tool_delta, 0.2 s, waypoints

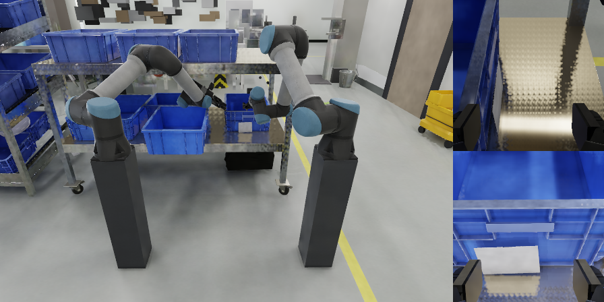R 164 536 1659, 0 57 82, 100 1 0, 60. L -15 549 1743, 83 56 1, 1 0 -100, 60. Camera 758, 0 45 89, 100 0 0

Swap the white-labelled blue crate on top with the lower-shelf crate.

R495485502500499500501 L492515481500500500501
